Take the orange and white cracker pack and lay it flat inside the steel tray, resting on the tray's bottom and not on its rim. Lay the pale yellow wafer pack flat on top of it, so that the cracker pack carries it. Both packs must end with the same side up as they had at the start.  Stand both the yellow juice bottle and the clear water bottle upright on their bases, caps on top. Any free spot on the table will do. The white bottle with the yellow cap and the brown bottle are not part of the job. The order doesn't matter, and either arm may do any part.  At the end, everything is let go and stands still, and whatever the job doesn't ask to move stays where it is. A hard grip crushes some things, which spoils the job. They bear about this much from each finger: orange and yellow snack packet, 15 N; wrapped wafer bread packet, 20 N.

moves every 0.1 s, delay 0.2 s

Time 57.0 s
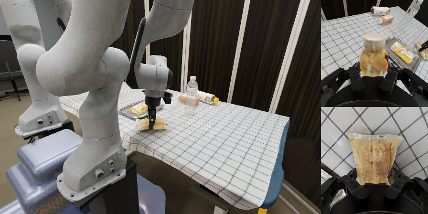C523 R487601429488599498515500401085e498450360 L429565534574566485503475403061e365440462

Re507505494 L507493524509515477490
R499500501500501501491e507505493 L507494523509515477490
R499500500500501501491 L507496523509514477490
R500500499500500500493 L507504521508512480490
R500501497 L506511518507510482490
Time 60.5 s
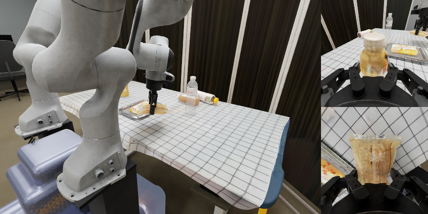C523 R488582433488599499514500401076e496454337 L432576545589534469467500405061e381459491

hold
hold
hold
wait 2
R499499506500498500500 L500499499500500501524
R497499510500496500500 L500499499500500501524
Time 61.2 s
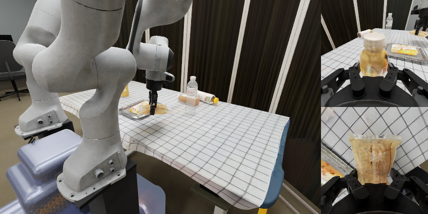C523 R488583433488599498514500401076e496453338 L432576545589534469467500405061e381459491

R492498521500491500500 L500499499500500501524
R488497531500486500500 L498502499500499501515
R485497541500482500500 L497506498500499502506
R484498546499480500500 L497509497
R487499540499482499500 L497509497
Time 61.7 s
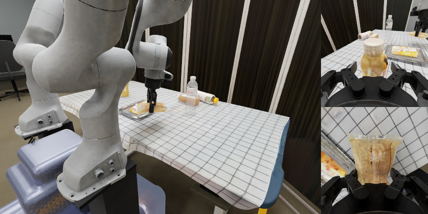C523 R485581439488599498525501403076e498453343 L433573545589533469467501405085e381458490

R488499540498481499500 L494506500
R489499539498480499500 L491504503
R491500534497483499500 L490501505
R489500536497482499500 L482496507
R488500538497480499500 L473491509
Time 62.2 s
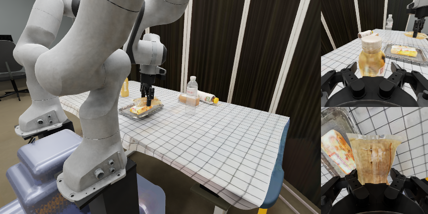C523 R478579455489599497548503412076e503453359 L431574545589534470469499405085e380458490

R489500534497482500500 L472489509
R488501534497483500500 L466482511
R487502534497483501500 L463476513
R487504532497484501500 L464475513500503499500
R487512530497484502500 L468476513499503499500
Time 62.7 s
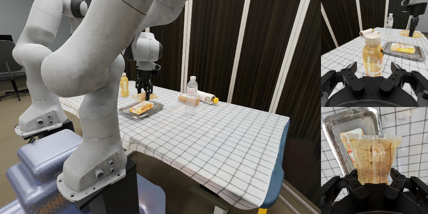C523 R474578469493600495566501425076e504455373 L421572548589536472470500405085e377457491

R487519527497486502500 L474480511499503499500
R491520518496489502500 L483486507499503499500
R494525511496493502500 L491491504499503499500
R497527506497495501500 L497495501499503500500
R499528503498496501500 L499496500499503500500
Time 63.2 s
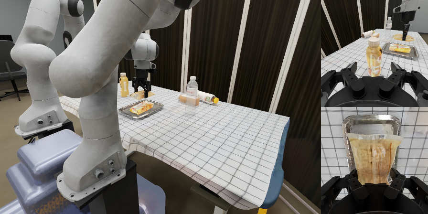C523 R470580478493600493577501436076e505458383 L411566552589535472470500404085e372456490

R499527502498497501500 L499496500499503500500
R498525502498498501500 L499496500499503500500
R497523502 L499497501
R497522503 L499498502
R496521502
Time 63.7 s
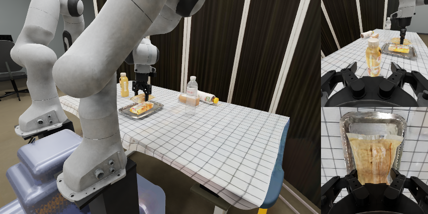C523 R470586479493599491579500438076e507462387 L411565551589535470469500405085e372456491

R496519502
R496518502
R496517502 L501502500
R496516503 L501502500
R496514503 L501502500
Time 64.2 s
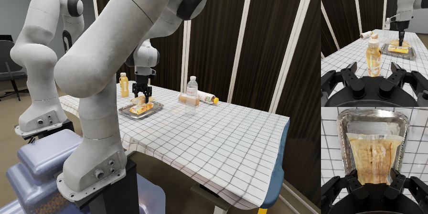C523 R470588478493599490579499439076e508463389 L411564552589535470468500405085e372456491

R496513502 L500502500
R496513502 L500502500
R496513502 L500502501
R496512502
R496508501
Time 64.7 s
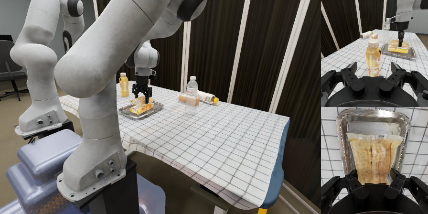C523 R470590479494599490580499440076e509465390 L411565552589535470468499405085e372456491

R498504501
hold
R502498501
R502498500
R502498499
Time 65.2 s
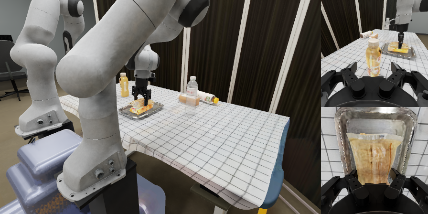C523 R469592479492599490579500439076e510467391 L411565552589535469468499405085e372456491

R501498498
R501499498
R501499498
R501499498
R501499498
R501499498
R501499498500500499509
R501499498500500499509
R501499498500500499507
R501499498
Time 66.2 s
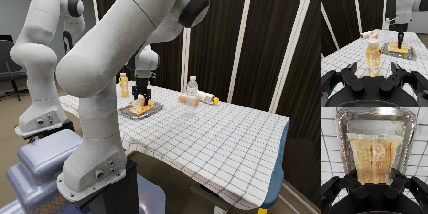C523 R469592480492599491579500439085e510467391 L411565552589535469468499405085e372456491

R500499498
R500499498
hold
hold
hold
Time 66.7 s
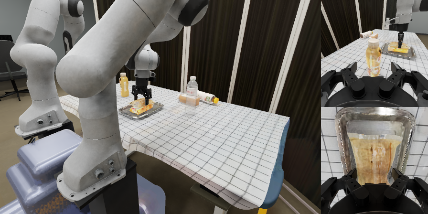C523 R469592479493599491579500439085e510467391 L411565552589535469468499405085e372456491

hold
R500498500
R500496500
R500491499
R500487498
R500480497
R500474496
R500467496
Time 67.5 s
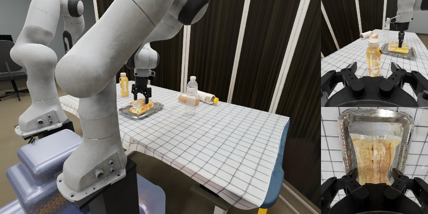C523 R469589480493599492579500439085e509465389 L411565552589535470468499405085e372456491

R501463497
R501468497
R502475497498498501500
R502485496498497502500
R501492496498497502500
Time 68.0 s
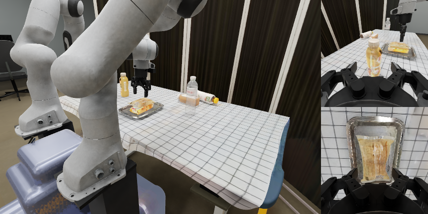C523 R469578480494600493578500437085e508461385 L411565552589535470468499405085e372456491

R500496496498498503500
R500498497498498503500
R499498497498498503500
R499498498498498502500
R500498499
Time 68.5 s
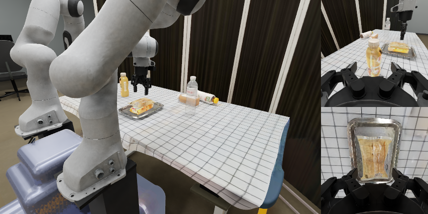C523 R469576480494599492578500438085e507460383 L411565552589535470468499405085e372456491

R500498500
R501498501
R501498502
R501498502
R501499502
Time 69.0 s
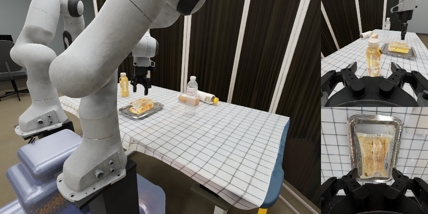C523 R469576479493599490579500439085e507460383 L411565552589535470468500405085e372456491

hold
hold
hold
hold
hold
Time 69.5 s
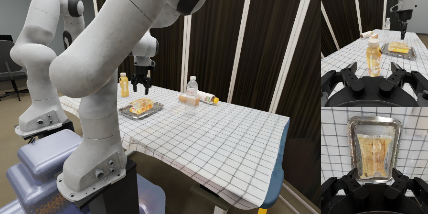C523 R470575479493599491579500439085e507460383 L411565552589535470468500405085e372456491

hold
hold
hold
hold
hold
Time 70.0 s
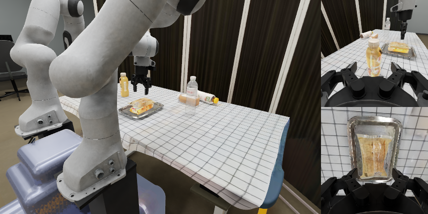C523 R470575479493599491579500439085e507460383 L411565552589535470468500405085e372456491

hold
hold
hold
hold
hold
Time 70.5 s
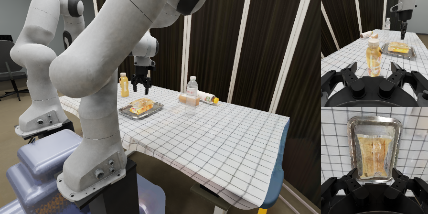C523 R469575479493599491579500439085e507460383 L411565552589535470468500405085e372456491

done
